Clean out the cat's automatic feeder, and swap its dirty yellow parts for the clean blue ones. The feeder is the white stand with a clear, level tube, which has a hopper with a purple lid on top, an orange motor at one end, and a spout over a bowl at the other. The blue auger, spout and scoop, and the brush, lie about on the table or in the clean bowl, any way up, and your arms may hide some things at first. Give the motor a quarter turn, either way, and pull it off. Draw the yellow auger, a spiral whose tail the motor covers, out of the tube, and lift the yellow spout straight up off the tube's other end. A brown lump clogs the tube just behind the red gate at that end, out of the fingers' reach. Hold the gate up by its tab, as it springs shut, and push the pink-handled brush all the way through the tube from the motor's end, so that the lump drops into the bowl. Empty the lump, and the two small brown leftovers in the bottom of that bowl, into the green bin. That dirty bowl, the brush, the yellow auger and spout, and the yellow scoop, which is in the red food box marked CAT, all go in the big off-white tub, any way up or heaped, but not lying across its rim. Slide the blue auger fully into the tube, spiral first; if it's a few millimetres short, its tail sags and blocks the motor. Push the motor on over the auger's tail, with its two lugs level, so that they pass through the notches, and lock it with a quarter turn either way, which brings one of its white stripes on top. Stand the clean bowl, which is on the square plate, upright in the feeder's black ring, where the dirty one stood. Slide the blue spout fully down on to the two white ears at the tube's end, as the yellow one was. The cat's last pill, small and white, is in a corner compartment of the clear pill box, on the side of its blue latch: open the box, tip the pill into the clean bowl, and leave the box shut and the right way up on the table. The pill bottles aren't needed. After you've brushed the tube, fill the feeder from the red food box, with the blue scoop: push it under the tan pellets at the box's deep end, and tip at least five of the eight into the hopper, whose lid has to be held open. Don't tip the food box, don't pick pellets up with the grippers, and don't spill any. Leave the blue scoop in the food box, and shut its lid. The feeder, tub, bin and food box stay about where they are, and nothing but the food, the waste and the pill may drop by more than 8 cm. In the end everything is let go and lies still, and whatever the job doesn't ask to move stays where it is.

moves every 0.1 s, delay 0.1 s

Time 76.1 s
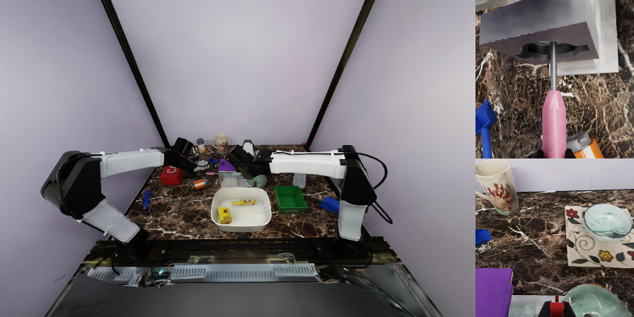C541 R508611379500550586600501499009 L454633377550580534498540408015

L517501507
L519501508
L520501508
L521500509
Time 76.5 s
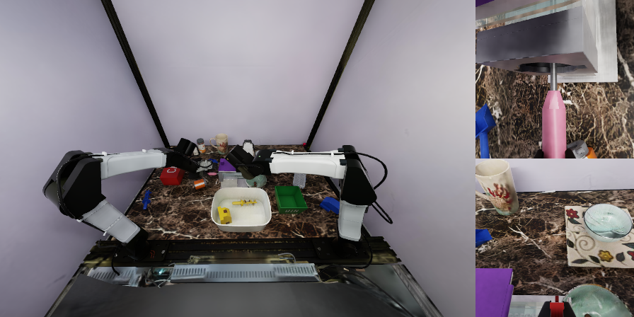C541 R508611379500550586600501499009 L458634376549580534499540408015

L521499509
L521499509
L517499509
L516499509
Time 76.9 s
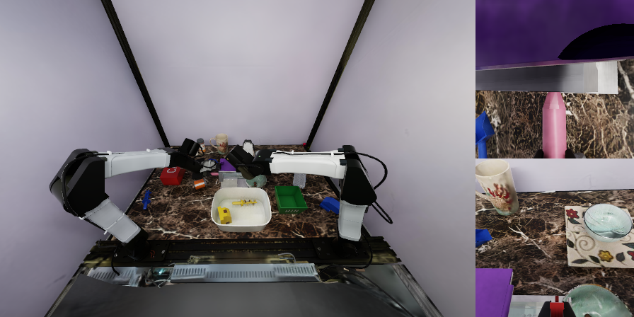C541 R508611379500550586600501499009 L462634376549580534499539408015

L515499509
L516499510503502500490
L517499510503502500490
L518499510503502500490
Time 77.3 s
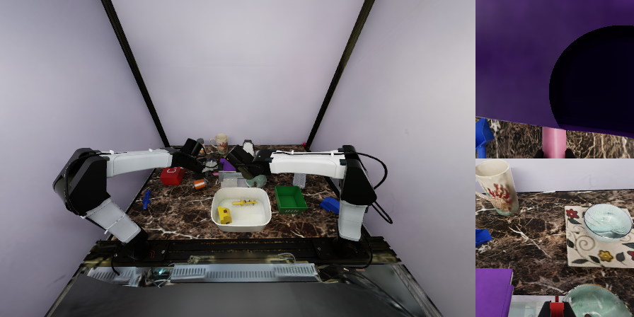C541 R508611379500550586600501499009 L464634376549580534499539408015

L516499509
L514499509
L511499509
L510499509
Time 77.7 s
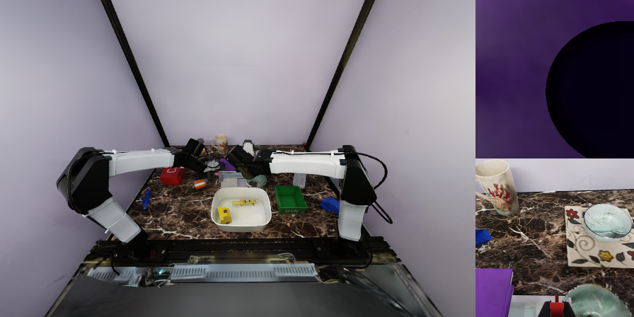C541 R508611379500550586600501499009 L465634376550580534499540408015

L509499509
L509499510
L508499509
L505499508
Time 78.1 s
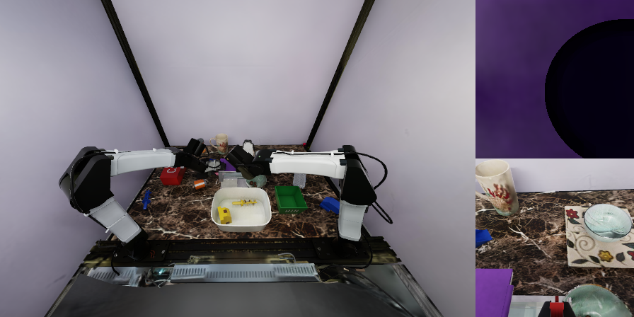C541 R508611379500550587600501499009 L467634377550580534498540408015

L504499508
L504499508
L504499508
L504499508
L503499508
L502499507
L500498506
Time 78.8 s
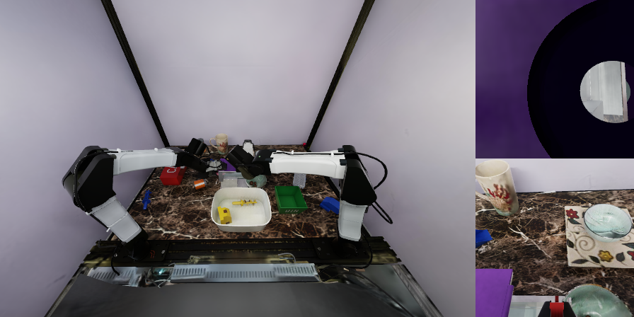C541 R508611379500550587600501499009 L468634377550580533497540408015

L500498505
L499498505
L499498504
L499498504
L499498504
L499498504
L499498504
L499498504
L499498504
L499498504
L489498504
L479499505
L468499504
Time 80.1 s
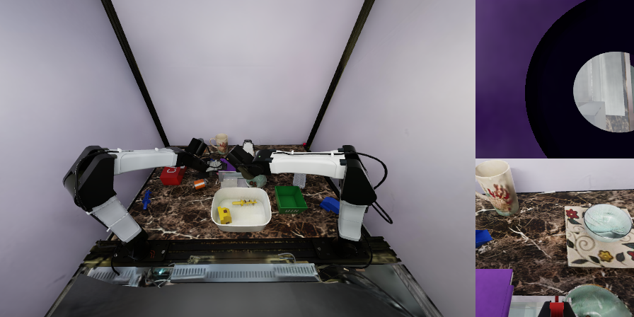C541 R508611379500550587600501499009 L468634378550580534496541409015

L458500502
L451500498
L448501497
R500508500 L448500496
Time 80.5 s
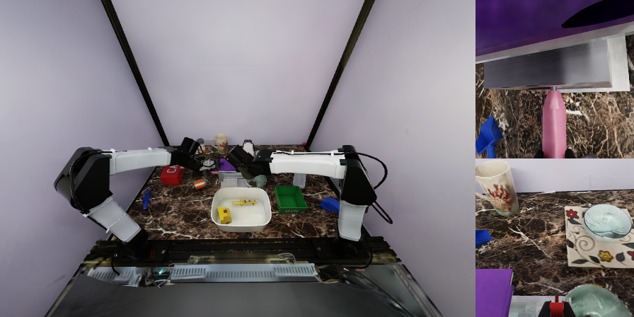C541 R508611379500550587600501499009 L457634380551579534495542409015

R500514500 L450501496
R500522500 L450501496
R500529500 L451501495
R499532500 L451502495
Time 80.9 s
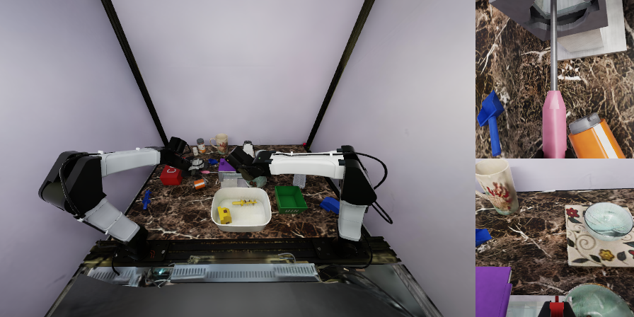C541 R508615379500550587600502499009 L442633380552579534495542409015

R500533500 L453502495499497501490
R500529500 L464501494
R500528500 L469501494
R499527500 L472501493
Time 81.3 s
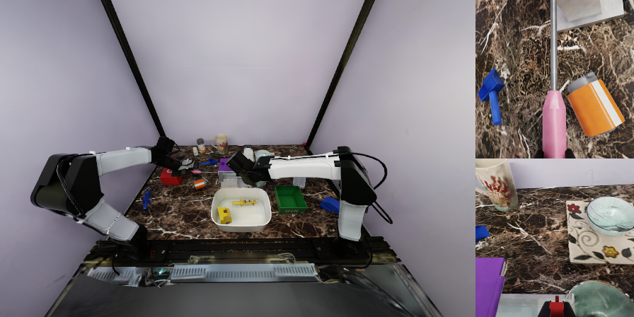C541 R508618379499549587600503500009 L433633381551579535495543410015

R500528500 L472501493498498500490
R500528500 L474501492497497500490
R500525500 L481501491497498500490
R500520500 L486501490497499499490
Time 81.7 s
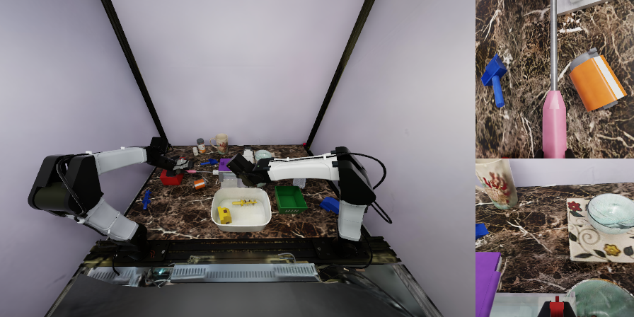C541 R508620379499549587600503500009 L426634381550579536496543410015

R500517500 L487500491497499499490
R500516500 L487500490497499499490
R500514500 L489500489496499498490
R500512500 L490500489496500498490
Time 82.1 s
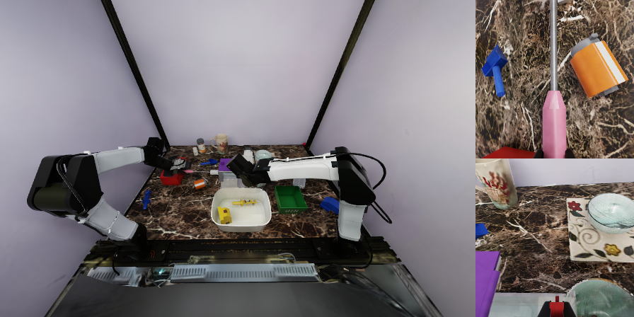C541 R508620379499549587600503500009 L423634382549579537496544410015

R500511500 L492499489496500497490
R500511500 L495499489496500497490
R500512500 L498498489496500497490
R500511500 L501498489496500496490
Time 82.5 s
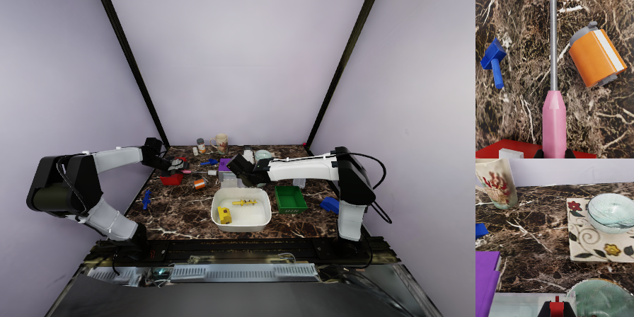C541 R508620379499549587600503500009 L421634382548580537496544410015

R500511500 L501498489496500496490
R500511500 L501498490496500496490
R500511500 L501498490496500496490
R500511500 L501498490496500496490
R500511500 L501498490496500496490
R500511500 L501498490496500496490
R500511500 L501498491496500497490
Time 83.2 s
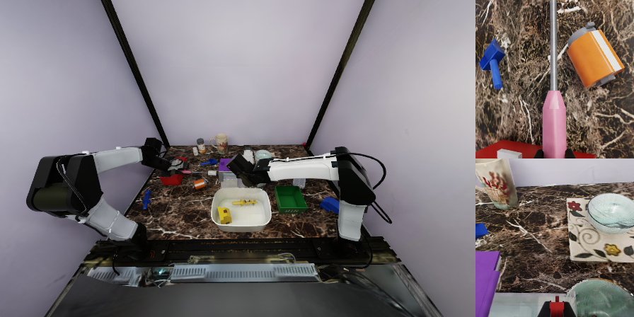C541 R508620379499549587600503500009 L421634381549580536496543410015

R500512500 L501497493498500497490
R500512500 L501497495
R500511500 L500496498
R500511500 L500497498
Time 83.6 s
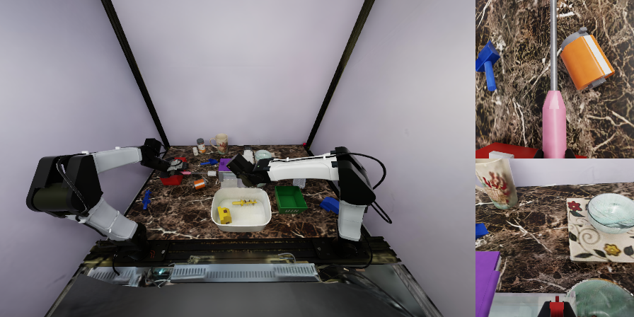C541 R508620379499549587600503500009 L421634379550580534497540409015

R500511500 L500497498
R500511500 L500497498
R500511500 L500497498
R500511500 L500497498
R500511500 L500497498
R500511500 L500498498
R500511500
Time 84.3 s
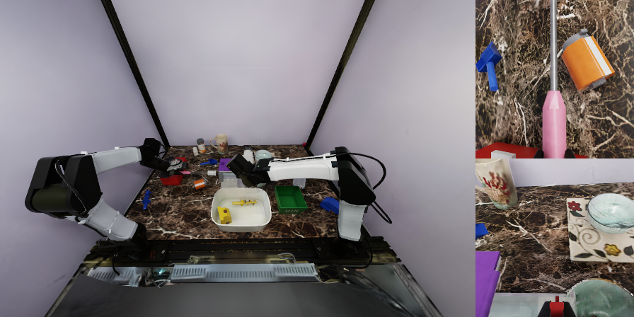C541 R508620379499549587600503500009 L421633379551579535497542409015

R500512500 L500502499
R500512500 L500503499
R500512500 L500503499
R500511500498500498527 L492495496498500501490
R500511500498500498527 L484488493497500502490
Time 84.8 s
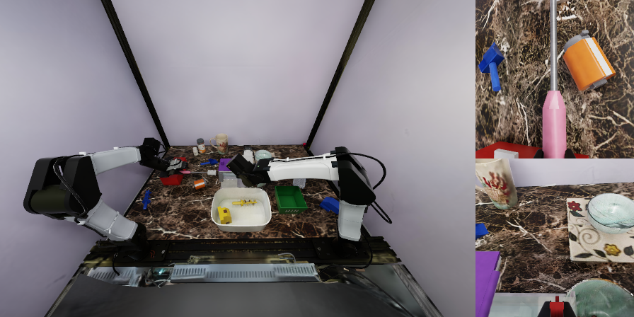C541 R508620379499549587600502499011 L421633379551579535497542409015

R499512500498500498524 L478477486495501504490
R494513499496498500500 L476468481495502505490
R492514499496497502500 L478466474494503506490
R490515499495497502500 L489472463492504506490
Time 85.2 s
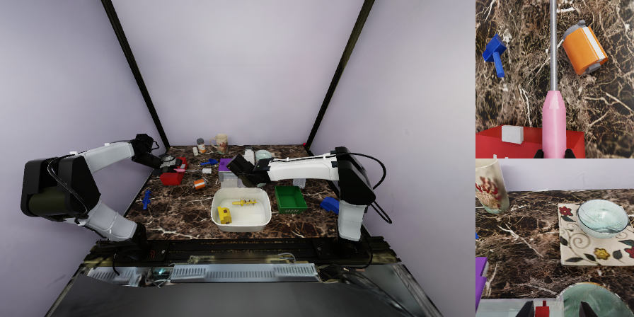C541 R511619379504546589600498496035 L414624377548581534497540408015

R489515499495496503500 L499479454490504507490
R489515498495496503500 L506484449489504508490
R488511494495496503500 L515490451489503509490
R488507490495496503500 L522494456490502509490
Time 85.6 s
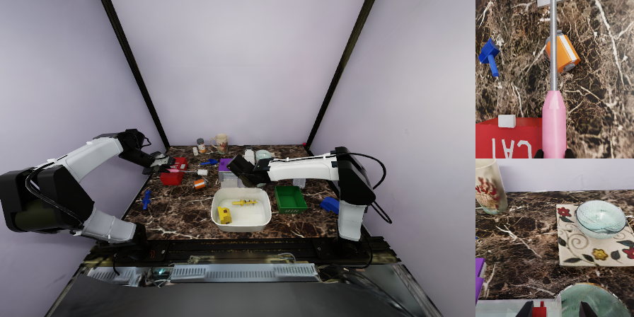C541 R511619379505545589600498495035 L414616365546584528492535407015

R488503486494496503500 L527499459489501509490
R488503487494496503500 L517504471490498508490
R489497480494494503500 L518510475490496508490
R490493473493493504500 L521513477490495509490
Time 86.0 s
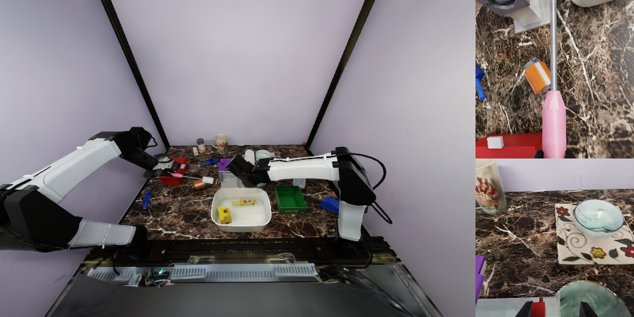C541 R511619378506546589600498495035 L424613355545587522485531406015

R490487467493492504500 L529515476490495509490
R491489472493493504500 L521514481492495508490
R497495473491490504500 L520516485492493508490
R502500475490487505500 L522517489493492509490
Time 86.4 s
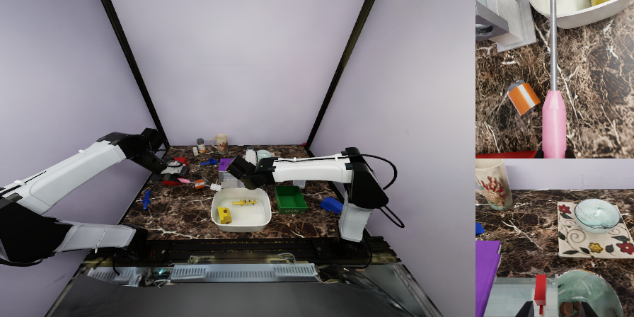C541 R513612370502547588600498499035 L435613347541590515482524405015

R506504471488484506500 L531518488493494509490
R500509474487484506500 L525517493495495508490
R499516483486482507500 L525518500496493508490
R501528490485480506500 L529518504498492508490
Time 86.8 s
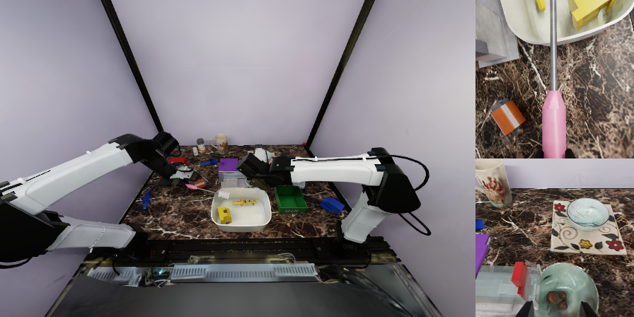C541 R519608366496549587600502504035 L443615342538592509480518404015

R509538492484477504500 L538518502498494508490
R502529495486481505500 L532514504500495506490
R497524500488480508500 L533511510501494505490
R493525503489478510500 L536509513503494505490
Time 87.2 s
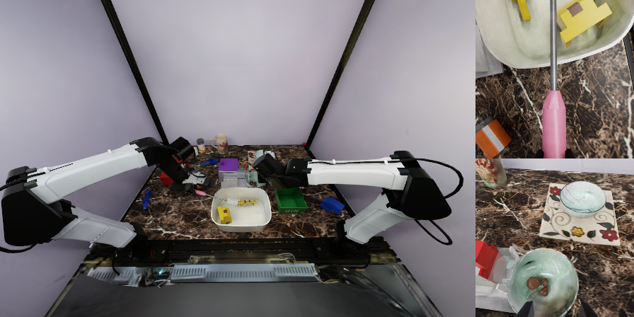C541 R529614366490556582599501512035 L453620338532595503478510403015

R501536506487477508500 L545511512502495505490
R496528504489480508500 L537510510502496504490
R489524506490478510505 L536513511502496504490
R485525507491476511505 L536514514502496505490
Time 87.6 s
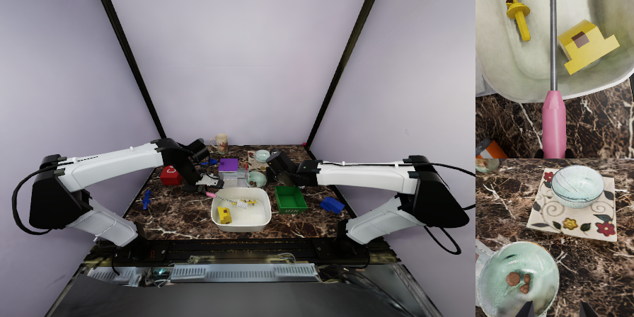C541 R538621371484563576598503518036 L463623338529596499478506403015

R492532510490474510500 L545516514502497505490
R490525507492478509500 L537516512502498505490
R482521506492475511500 L531521512502498505490
R475517506493474512500 L525522514502497505490
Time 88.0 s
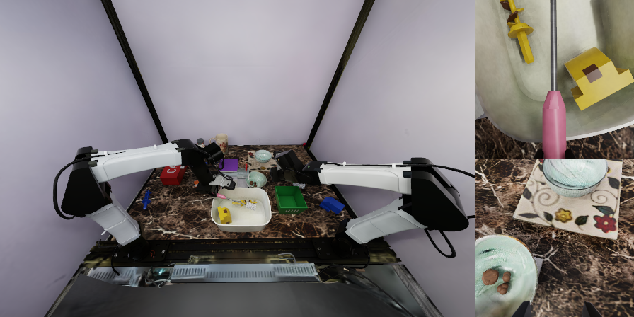C541 R545630376478568570597505525039 L474627339525597496477502403015

R476520507492474512500 L527524516502498505490
R479521505493477510500 L522522515502498505490
R473521499493478509500 L516521512503499504490
R470518495494479509500 L510518511504499502490
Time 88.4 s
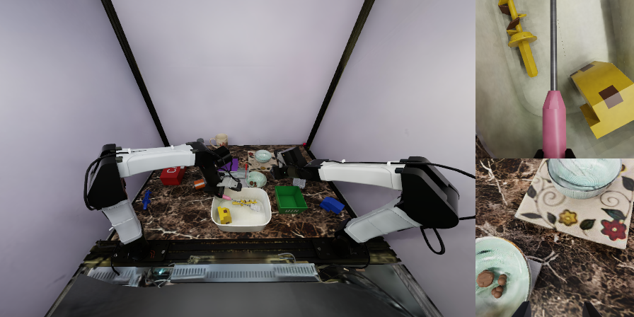C541 R546633380470570564594510533039 L479633341521597493479498402015

R471514496494481510500 L508518511505499501490
R473512497495483509500 L507519510505499502490
R475509497496485509500 L504523509504499503490
R474506496497486509500 L502526507503499504490
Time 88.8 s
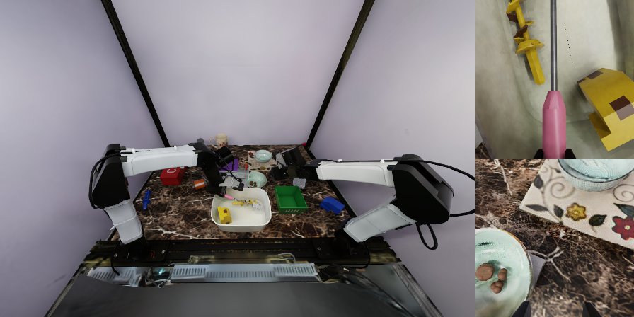C541 R545636380466572560592511538039 L481634343524597495479500402015

R474504496498487509500 L500527506502499505490
R475504497498488509500 L500526506503499505490
R476504497498488509500 L500524506503499504490
R476504497497489509500 L499522505503499504490
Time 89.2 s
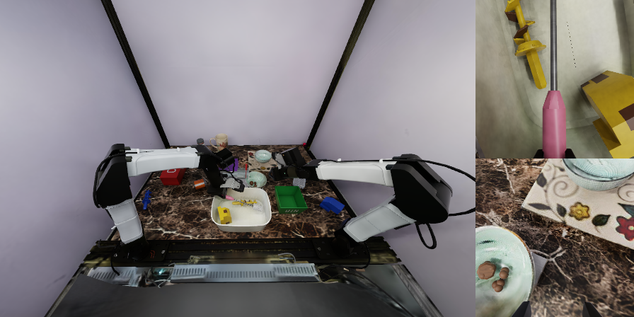C541 R545636380465572560591512540039 L481637343524597495479500402015

R476504496497489509500 L498519505503499504490
R477505496497489509500 L499517504503500504490
R477504496497489509500 L499516504503500505490
R477504496497489509500 L498516503502500505490
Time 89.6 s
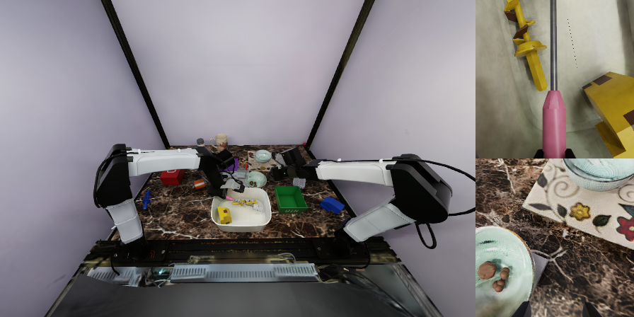C541 R545636380465572560591512540039 L482638343524597495479501402015

R477504497497489509500 L498516503502499505490
R477504497497489509500 L498516504502499505490
R477504497497489509500 L498516503502500505490
R477504496498489509500 L498516503502500505490
R477504496498489509500 L498516503502500505490
R478504496498489508500 L498516503502499505490
R480502495498490508500 L498516503502499505490
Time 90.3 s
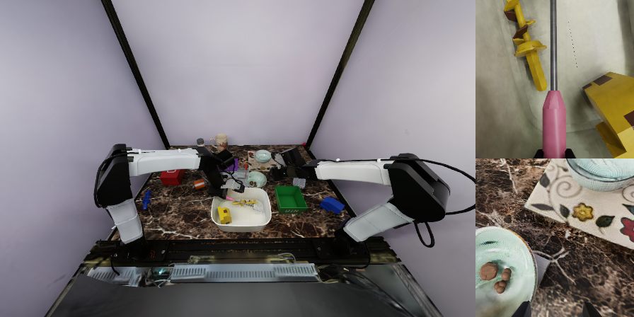C541 R544636380463572559590513541040 L482638343524597495479500402015

R481503495497490507500 L498514504503499504490
R481503495497490507500 L498511504503499503490
R481503495497491507500 L498510503503499503490
R481503495497491507500 L498509503502499503490
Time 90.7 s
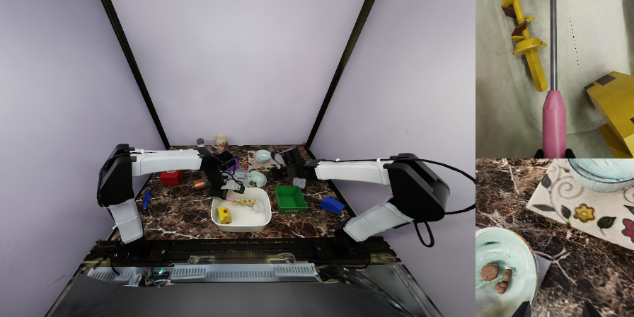C541 R544636380463572559590513541040 L481639344523597495479500402015

R481502495498491507500 L498509503502499503490
R481502495498491507500 L497509503502499503490
R481502495498491507500 L498509503502499503490
R481502495498491508500 L498509502502500503490
R481502495497491508500 L498509502502500503490
R482502494497491507500 L498509502502500503490
R484501494497492506500 L498509502502500503490
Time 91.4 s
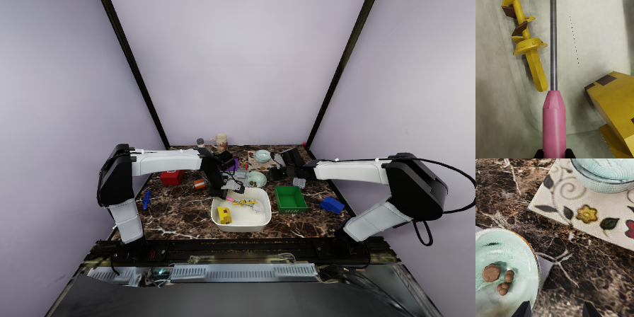C541 R543636380461571558590514542040 L481639344523597495479500402015

R485501494498492506500 L498509502502499503490
R485501494498492506500 L498509502502499503490
R485501494498492506500 L498507502502499503490
R485501494498492506500 L499505502
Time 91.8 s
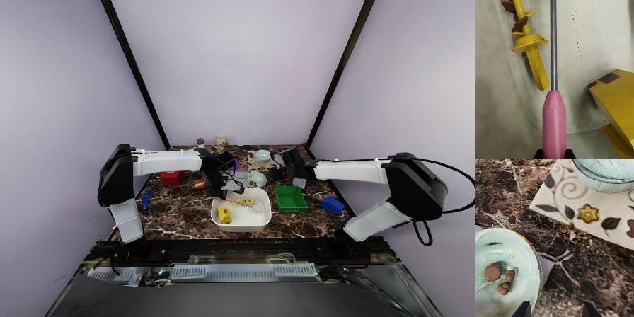C541 R543636380461571558590514542040 L481641344521598496479501402015

R485501494498492506500 L499504502
R485501494497492506500 L500504501
R487502494497493505500 L500504501
R490502494497494504500 L500503501
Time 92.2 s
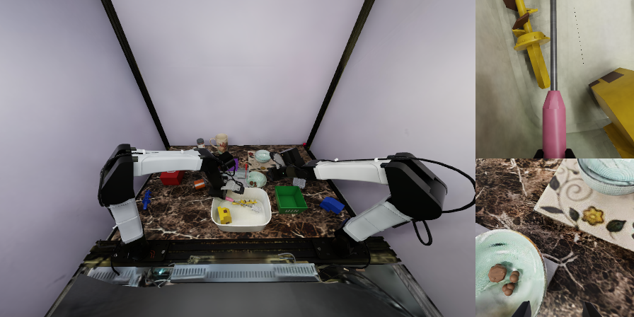C541 R541636380458571557588516544040 L481641344521598497479501402015

R491501495498495504500 L500504501
R492500496498496504500 L500503501
R492500496498496503500 L500503501
R493501496498496503500 L500503501
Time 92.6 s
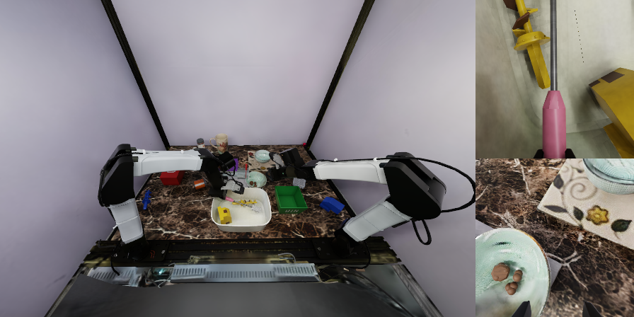C541 R541636380457571557588517545040 L481641344521598497479501402015

R493501496498496503500 L500503500
R493501496498496503500 L500503501
R493501496498496503500 L500503500
R493501496498496503500 L500503500
R494501496498496503500 L500502500
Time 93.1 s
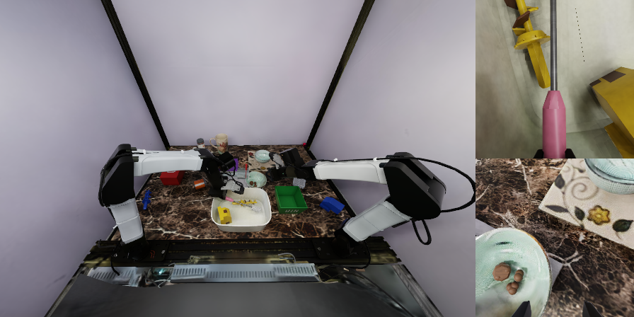C541 R540637379455571555587518546040 L481641345521598497479502402015

R496500497499498502500 L500502500
R498500498 L500502500
L500502500
L500502500
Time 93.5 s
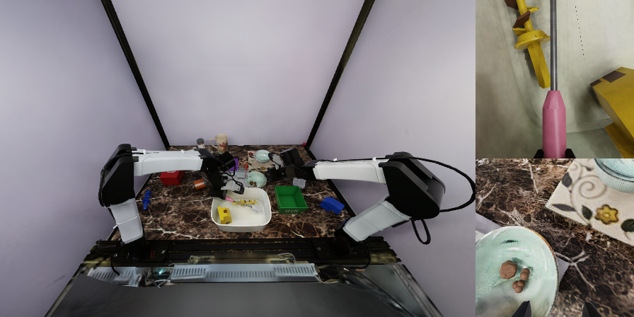C541 R539637379454570554586520547040 L481641345520598497479502402015

L501502500
L501502499
hold
hold
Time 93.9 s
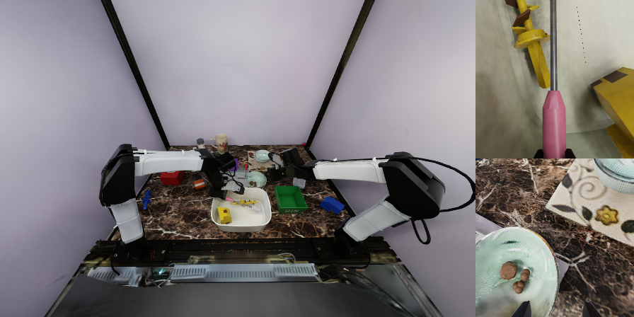C541 R539637379454570554586520547040 L481642345520598498480502402015

hold
hold
hold
hold
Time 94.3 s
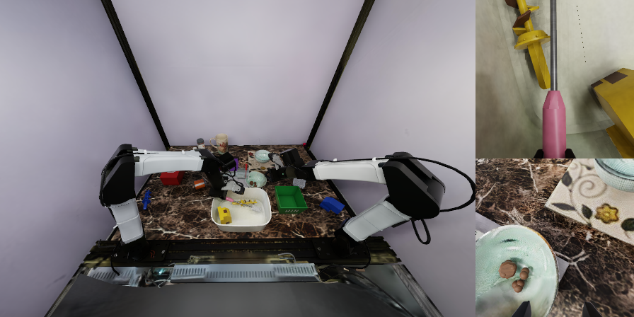C541 R539637379454570554586520547040 L481642345520598498480502402015

hold
R496504505 L499500500500500500518
R493509509500499501500 L499500500500500500518
R490515513 L500500500500500500517
R488517516500499502500
R488512517
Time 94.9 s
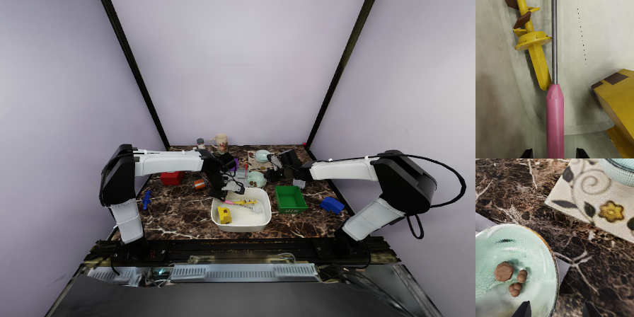C541 R538643380454572552586520548040 L481642345520598498480502402032

R487505518503500503500
R488499518504501503500 L497494500
R489496517504501503500 L497489500
R491496515503501502500 L496486500
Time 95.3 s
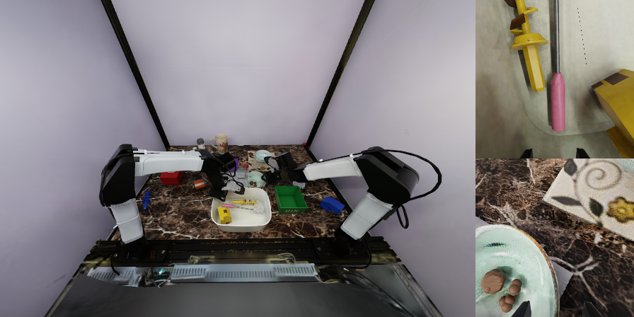C541 R535647383453571552585521548040 L481642345520598498480502402032

R492496513 L496484500
R494495511 L497481501
R495494510 L498477502
R496494509 L498476503
